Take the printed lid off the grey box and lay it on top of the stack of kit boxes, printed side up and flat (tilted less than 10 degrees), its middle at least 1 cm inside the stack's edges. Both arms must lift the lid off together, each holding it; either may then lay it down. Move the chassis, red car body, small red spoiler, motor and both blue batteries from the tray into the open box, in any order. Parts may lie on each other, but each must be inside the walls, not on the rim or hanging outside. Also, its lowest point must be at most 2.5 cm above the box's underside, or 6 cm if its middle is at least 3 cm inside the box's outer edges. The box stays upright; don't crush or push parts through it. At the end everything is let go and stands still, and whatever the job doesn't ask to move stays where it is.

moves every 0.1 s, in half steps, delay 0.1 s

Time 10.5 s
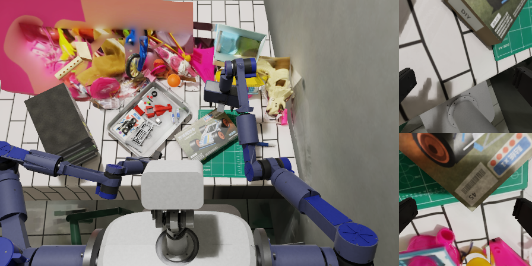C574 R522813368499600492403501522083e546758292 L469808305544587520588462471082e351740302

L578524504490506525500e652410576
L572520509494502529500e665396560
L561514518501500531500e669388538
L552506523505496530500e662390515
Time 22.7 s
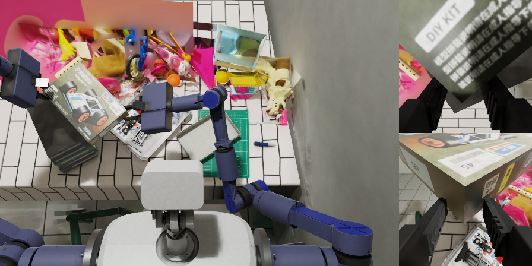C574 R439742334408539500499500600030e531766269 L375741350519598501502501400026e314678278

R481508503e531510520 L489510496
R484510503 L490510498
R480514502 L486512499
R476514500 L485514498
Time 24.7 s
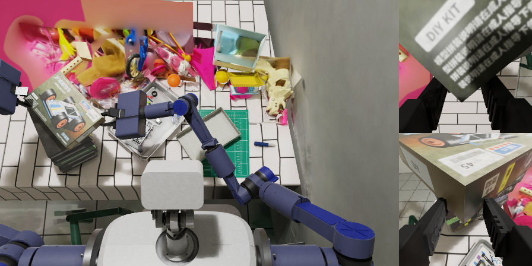C574 R416757334408538499499500600030e537765276 L352756350520598501502501400026e306688270

R476512503e505492514 L483516499
R477514501 L485514498
R477512501 L483514496
R476512503 L482514497
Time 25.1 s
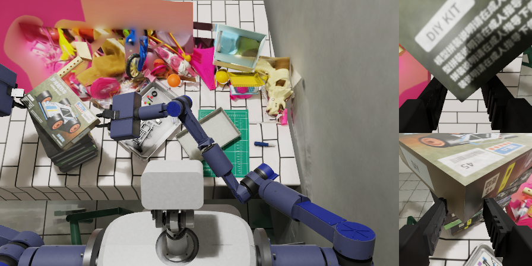C574 R411760334408539499499500600030e536764277 L347759350520598501502501400026e305689268

R483508502 L490510498
R487512501e509496513 L496514498
R486520502e512496514 L494522500
R487522503 L493526498
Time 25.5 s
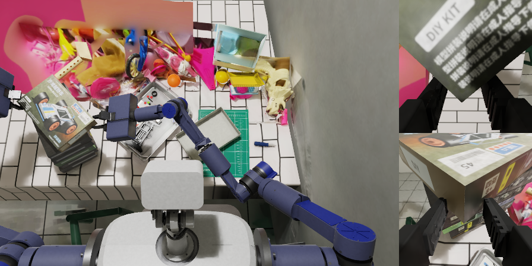C574 R407763334408539499499500600030e536762278 L343762350519598501502501400026e304691267

R487522503 L495524497
R490516501 L497518497
R500506500498500501536 L497508500499500498540
R507500499498500501536e518506511 L496502501500500500540
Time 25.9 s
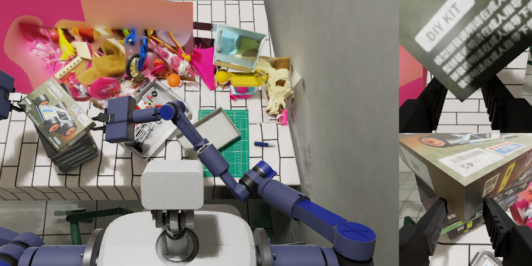C574 R405767334408538499499500600037e536762278 L342766350520598501502501400032e304692267

R514490498500502500523e526508514 L491488502500500500527
R520482498502502499506 L486476502500500500510
R540464491 L481446506
R562450486 L480420507
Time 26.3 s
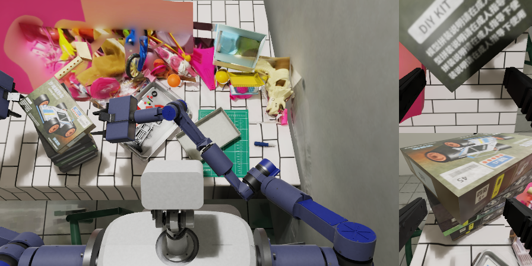C574 R408762333407537500500501600066e539763280 L340763350521598500501499400065e304692267

R539472493 L490450504
R508498501 L498488501
hold
hold
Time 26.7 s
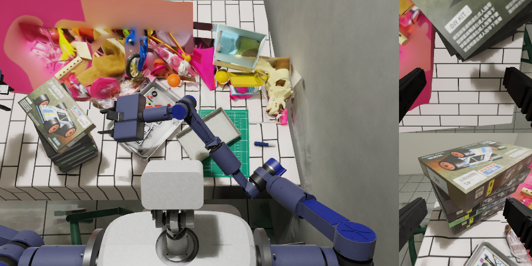C574 R415757332407537500500500600066e544766281 L338754351521598501501501400065e305689267

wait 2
R512510519498502494500e504492510
R544536571491510478500e509472537
R591556631483522459500e516446566
R641554672474534446500e523418586
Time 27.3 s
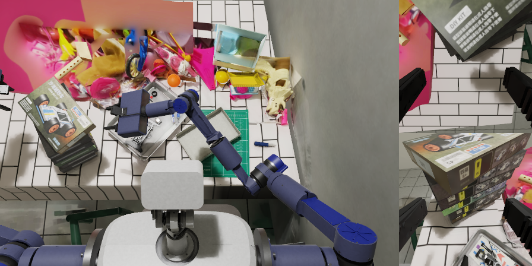C574 R422763341413549502506506600066e545761286 L338754351521598501501501400065e305689267

R682528686468546443500e527394594
R708490674464554444500e531380590
R712456641464556449500e529372578
R689432597468554461500e529380560
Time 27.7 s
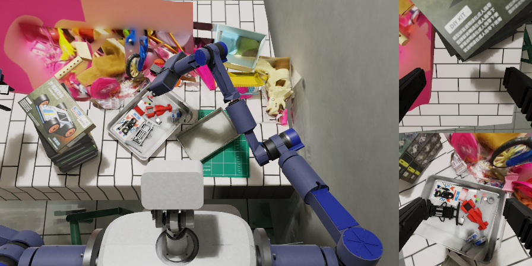C574 R462768379444582510546521586066e551740304 L338754351521598501501501400065e305689267

R647432558473544473500e524406540
R586454528484526485500e513438521
R529478509496508495500e505478506
R504496502
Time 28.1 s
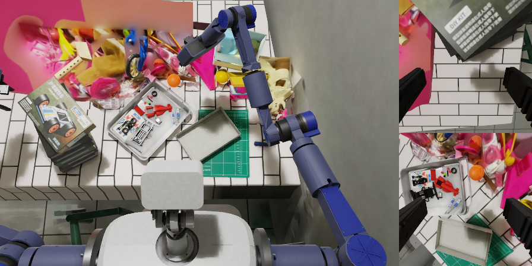C574 R489756391462592510572522566066e555722313 L338754351521598501501501400065e305689267

hold
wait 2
L504500502e501498502
L515498508500496500500e505496509
L530496516498490501500e512490519
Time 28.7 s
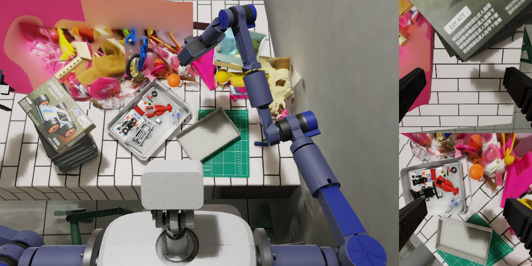C574 R489756391463592509572522566066e555721313 L339754351521598501502500400065e305688268

L545496521497488503500e519486528
L558494526498486504500e525482534
L572494530500482503500e529478539
L584496532500480503500e535476543
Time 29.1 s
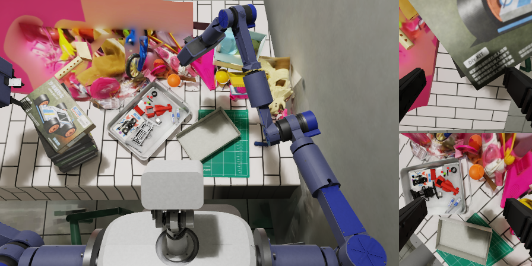C574 R489756391463592509572522566066e555721313 L350753357519598502513499401065e310685274

L593498530498478504500e542476548
L602498528498476504500e548474551
L608500523497476503500e553474552
L614504517498476501500e555474550
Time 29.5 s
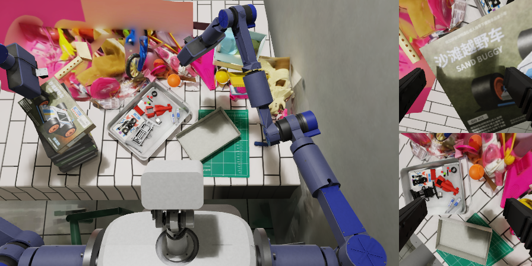C574 R489756391463592509572522566066e555721313 L371752363516599504532499405065e319679284

L617508512498474501500e559476549
L613510504497474503500e562478547
L612512497497476503500e562480544
L608514493497478500500e563482538
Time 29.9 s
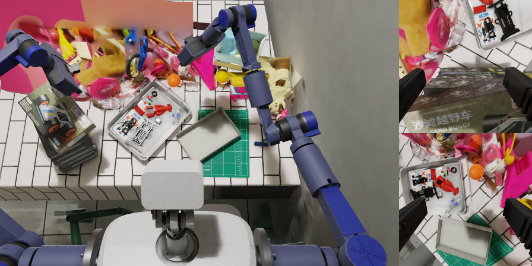C574 R489756391463592509572522566066e555721313 L395753365514599506552498414065e331674295

L603516490497478500500e560484535
L593516485497480500500e558486529
L582516484497484500500e551488525
L569514485497484500500e545492521
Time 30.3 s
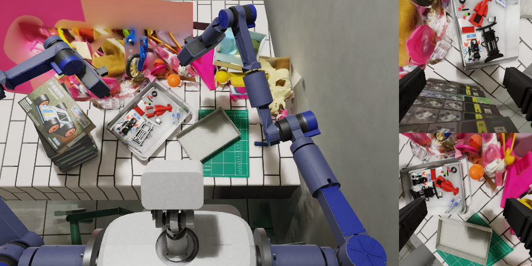C574 R489756391463592509572522566066e555721313 L417757363514599506565495425065e344671302

L555512484497488500500e537494515
L539508487498492501500e528496510
L523504493e515498505
L509502498e504498502
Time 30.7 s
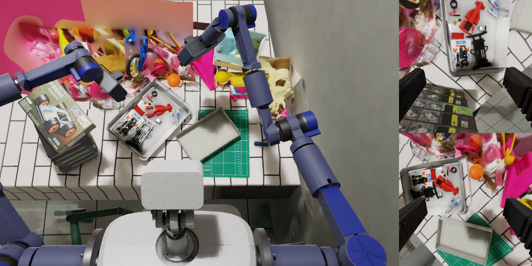C574 R489756391463592509572522566066e555721313 L427759360513599505572494431065e351670305

hold
hold
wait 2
L497510500500498500500e498506501
L494540500501494504500e499520508
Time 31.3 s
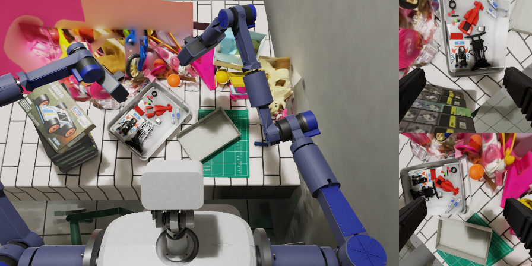C574 R489756391463592509572522566066e555721313 L428760359513599505572494431065e352671305

L493576495502488509500e503538516
L495604488502486509500e504552520
L498622480504488507500e506564522
L505630469504488507500e509574522
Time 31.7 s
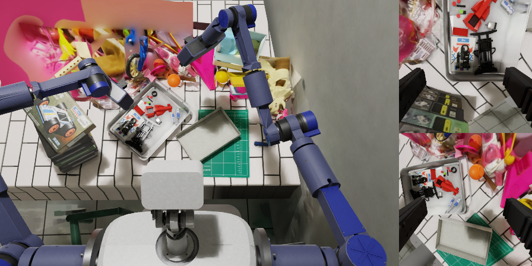C574 R489756391463592509572522566066e555721313 L427777358507599508579499438065e352679308

L514630456504488505500e509580519
L525624446504492499500e508578515
L531610438502494496500e506574510
L532588440500496494500e507564508
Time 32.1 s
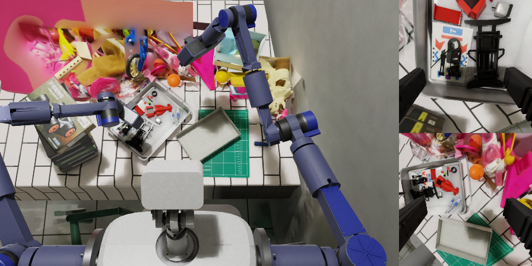C574 R489756391463592509572522566066e555721313 L431804349505599512584503446065e354695312

L527564449500498494500e505548503
L516536467e504528502
L505514488e501512502
hold
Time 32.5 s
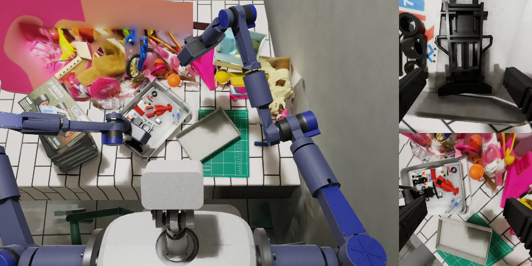C574 R489756391463592509572522566066e555721313 L436816339507599511585500447065e355704313

hold
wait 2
L501512502500498500491
L501524504500498500491
L500528503500498500495
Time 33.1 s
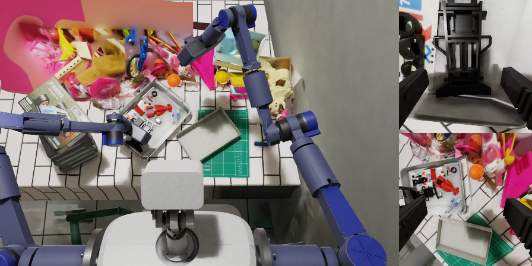C574 R489756391463592509572522566066e555721313 L436818340507599512585500448059e355705313

L501528502
L501516502
L500516500
L500524500
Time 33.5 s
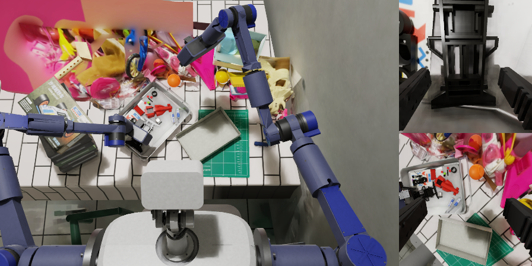C574 R489756391463592509572522566066e555721313 L436822340507599512586500448056e357708313

L499528498
L499528498
L502520499
L502508499500500500473
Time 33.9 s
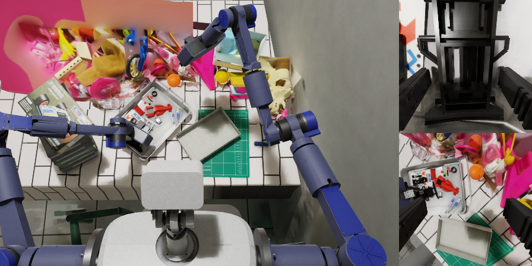C574 R489756391463592509572522566066e555721313 L436828340507599512586500448056e357711314

L500502500500500500473
L500500500500498500486
L500500500500500500488
L499502498500500500488
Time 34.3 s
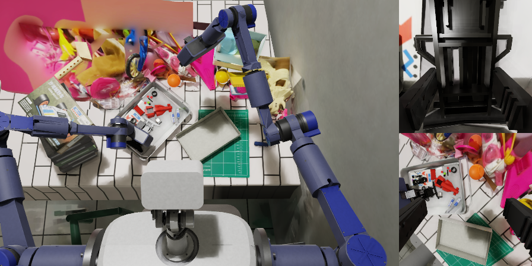C574 R489756391463592509572522566066e555721313 L436828340507599512586500449042e358711314

L499500498500500500488
L500480500
L500460500
L498442501
L501428502
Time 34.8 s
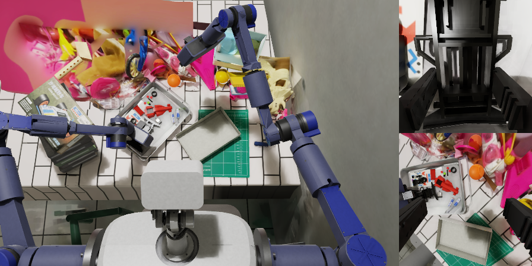C574 R489756391463592509572522566066e555721313 L437824340507599512585500448042e357709314

L500430503
L498436501
L498464501
L500490503
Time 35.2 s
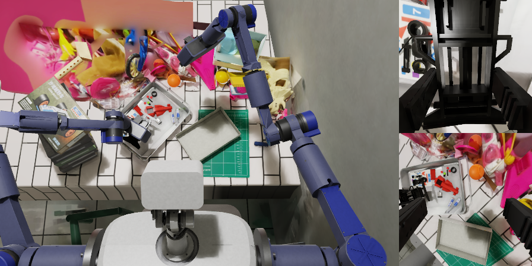C574 R489756391463592509572522566066e555721313 L437809340507599512585500448042e355701313

hold
hold
hold
L507504502e508502503
L526510514500506503490e535506512
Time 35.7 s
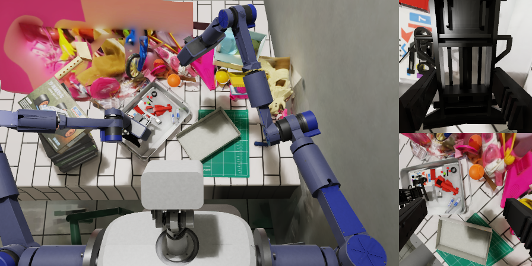C574 R489756391463592509572522566066e555721313 L437808341507599513585501448042e356700313

L556516528500512506490e571510523
L587522530500516506490e603514526
L616524529500520506490e629518522
L642522522498522504490e648522514
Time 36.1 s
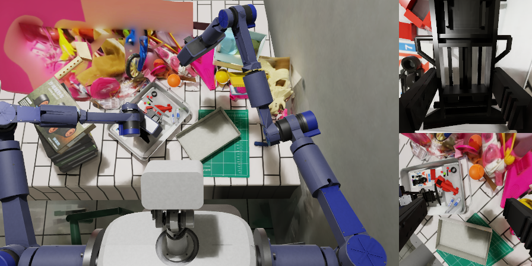C574 R489756391463592509572522566066e555721313 L450812347504599512580504440042e372702317

L661518505498522501490e656526502
L671512488499524498490e657526487
L672506474499524496490e649526473
L661502462500522494490e634524465
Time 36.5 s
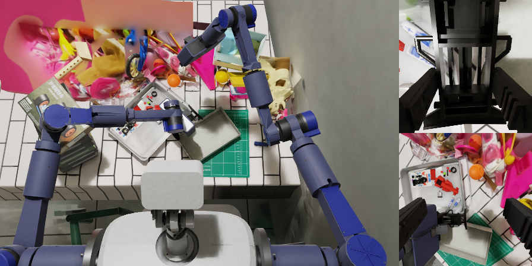C574 R489756391463592509572522566066e555721313 L484815349506599511568504427042e404707317

L640498457500518494490e613520462
L606494460498514494490e584514466
L563496471497508497490e548508479
L523498490e519504491
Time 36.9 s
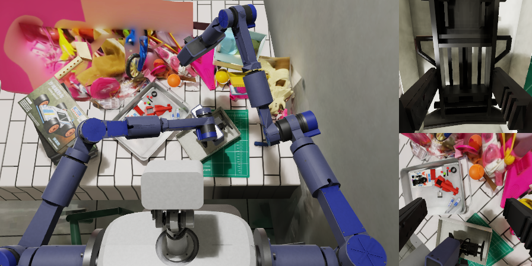C574 R489756391463592509572522566066e555721313 L511815340511599509558501419042e426711310

L504500499
hold
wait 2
L499512498
L499524498
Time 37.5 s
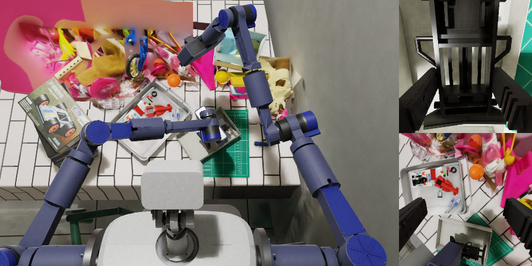C574 R489756391463592509572522566066e555721313 L513815339511599509558501418042e428712309

L500528497500502500490
L500528497
L500528500
L500528500
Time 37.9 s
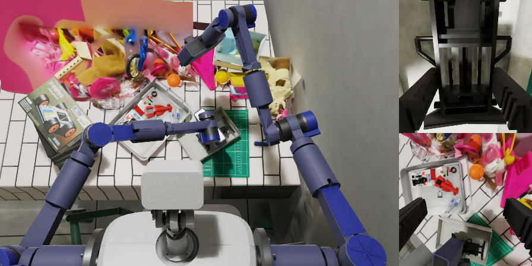C574 R489756391463592509572522566066e555721313 L512821339511599508558500418042e428715308

L502528499
L502528499
L500520497
L499508498500500500514
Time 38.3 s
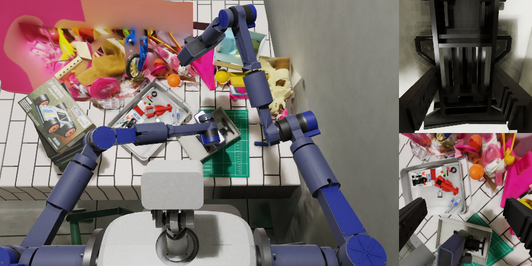C574 R489756391463592509572522566066e555721313 L512826339511599508558500418042e430719307

L500502500500500500508
hold
hold
hold
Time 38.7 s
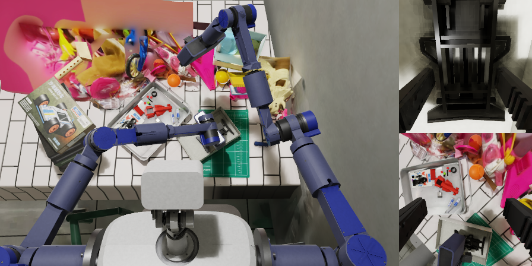C574 R489756391463592509572522566066e555721313 L512827339511599508558500419050e430719307

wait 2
L500482500
L500464500
L500444503500500500484
L500430503500500500484
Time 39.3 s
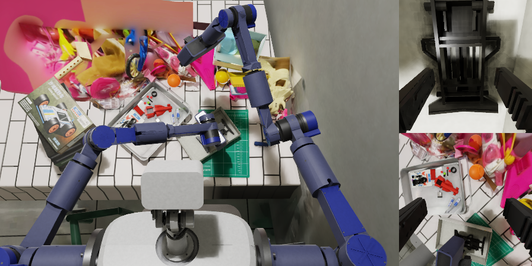C574 R489756391463592509572522566066e555721313 L513823339511599508557500418045e429717307

L500458503502500499493
L500488503
hold
hold
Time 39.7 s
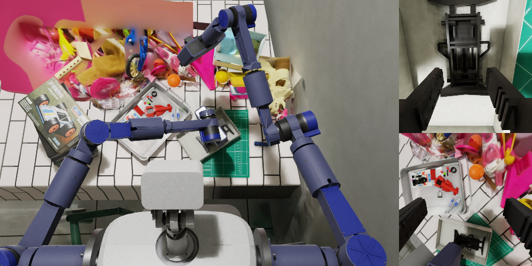C574 R489756391463592509572522566066e555721313 L513814340512599509557501418035e427711309

hold
L498500501e500500500
L491500505501506502500e494500502
L481502512500514503500e488500505
L472502514500518503500e483500507
L465502518501522504500e475498511
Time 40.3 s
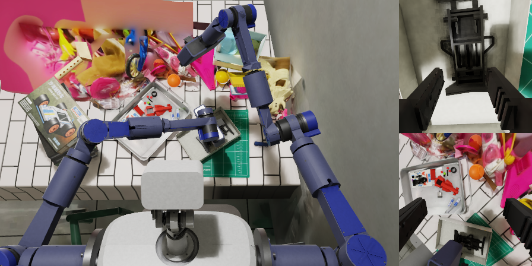C574 R489756391463592509572522566066e555721313 L510815341511599508551501414035e426711310

L458502521502526506500e471498512
L452504524502530506500e467498513
L445504525502534506500e462498515
L440502526500536506500e458496516
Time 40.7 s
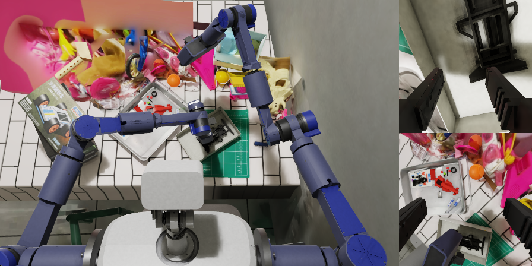C574 R489756391463592509572522566066e555721313 L501816345509599507530504405035e419711313

L437502526500540506500e457498514
L436502524501540507500e454498514
L433502524501540507500e454498511
L432502523500542506500e451496511
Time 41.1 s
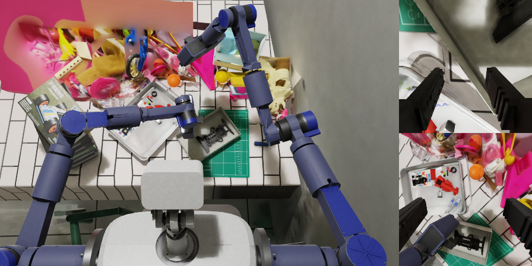C574 R489756391463592509572522566066e555721313 L487817350505600505498505400035e410711315

L432502520498542504500e450496510
L434502518498540504500e451496508
L437500516498538504500e454496506
L440500513498536504500e456498504
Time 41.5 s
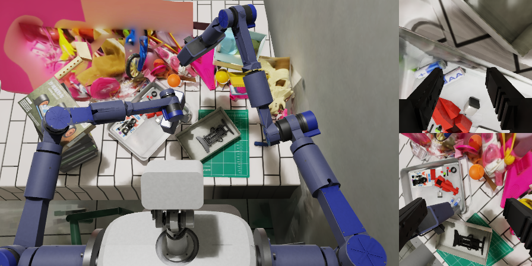C574 R489756391463592509572522566066e555721313 L473817354503600502465503406035e399710317

L444500512498534504500e459498504
L450500510497532503500e463498503
L454500508498528501500e464498502
L460500506498524501500e469496501
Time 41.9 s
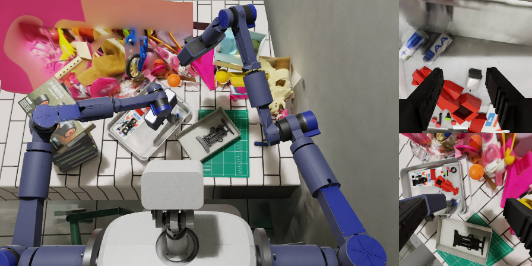C574 R489756391463592509572522566066e555721313 L461818356501600500441501419035e391710318

L469500504498518501500e477498501
L479500503500512500500e484498500
L489500502500508500500e492500499
Le497500500
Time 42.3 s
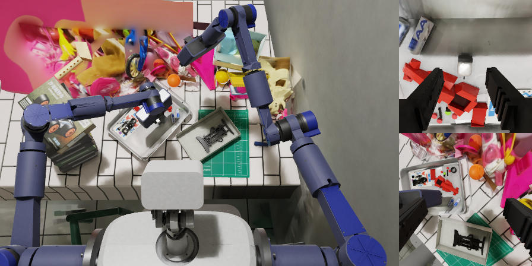C574 R489756391463592509572522566066e555721313 L456817357501600499432500427035e386709318

hold
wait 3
L494508505
L489516512500504500500
L491514511
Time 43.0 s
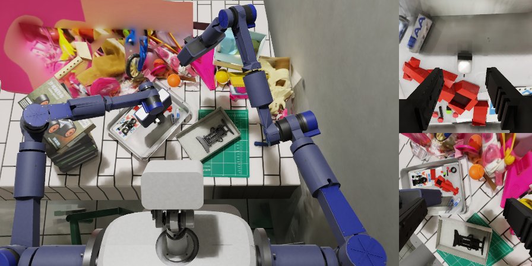C574 R489756391463592509572522566066e555721313 L455818358501600500430500429035e386709318

L495518504
L498526501
L500528500
L502528499
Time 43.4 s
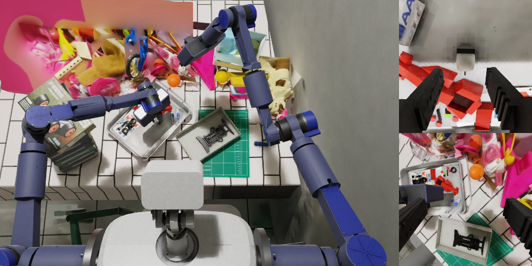C574 R489756391463592509572522566066e555721313 L453822360501600500430500429035e386712318

L500528500
L499528498
L499524498
L502512499500500500475
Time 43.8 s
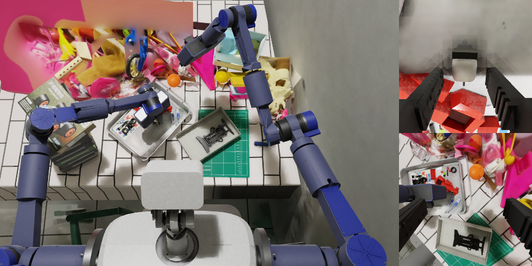C574 R489756391463592509572522566066e555721313 L452828360501600500430500428035e387716318

L500502500500500500475
L500500500500500500487
L500500500500500500491
L500500500500500500491
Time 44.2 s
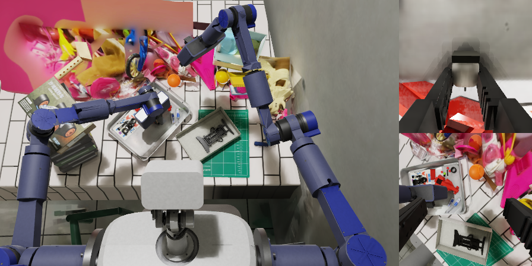C574 R489756391463592509572522566066e555721313 L453829360501600500430500429019e388717318

L500500500500500500491
L500482500
L500464500
L500440500
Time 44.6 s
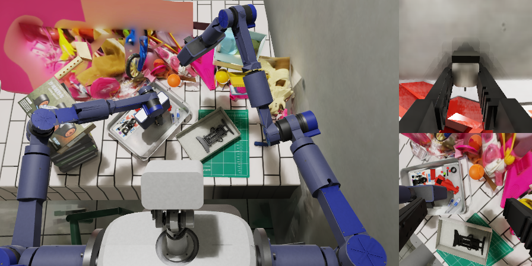C574 R489756391463592509572522566066e555721313 L453828359500600500429500429019e387715318

L501418502
L500450503
L500488503
hold
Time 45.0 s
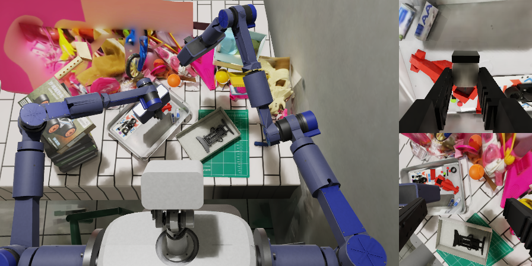C574 R489756391463592509572522566066e555721313 L454815361501600501429501429019e385708318

hold
hold
L507500496500498500490e506500500
L529500485500492500490e521500500
L557500471500484500490e543500500
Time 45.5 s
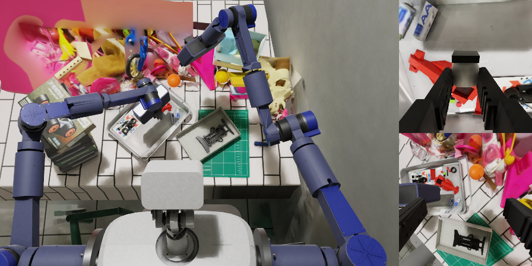C574 R489756391463592509572522566066e555721313 L454815360501600501431501427019e386708318

L579500457500480500490e557500498
L588498446500478500490e565500496
L590500439500478500490e570498492
L589500438500478500490e569500490
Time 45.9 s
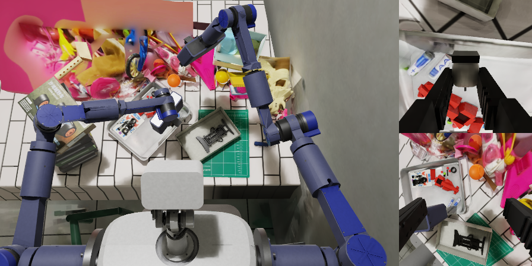C574 R489756391463592509572522566066e555721313 L470815350500600501445501417019e397708318

L577500443500480500490e562500488
L558500451500484500490e547500490
L535500470500492500490e529500493
L512500489e511500498
